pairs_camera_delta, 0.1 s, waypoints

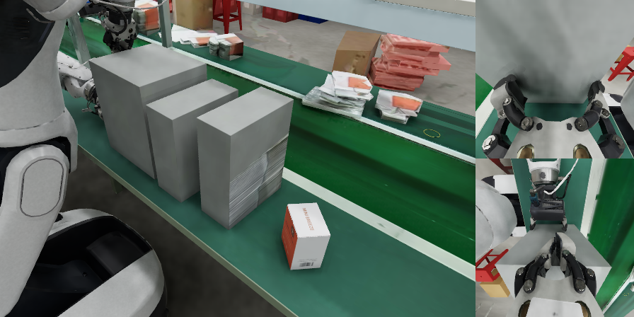R -329 -283 898, -25 65 72, 65 -44 62, 0. L -328 -135 955, 75 47 -46, -65 44 -62, 120. Camera 561, 4 -80 -60

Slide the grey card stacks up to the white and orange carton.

R: position x=+22 y=+17 z=-11 rotation rx=-2.5 ry=+2.0 rz=-0.9 | L: position x=+15 y=+8 z=-13 rotation rx=-1.4 ry=+0.5 rz=+0.5 grip=-1
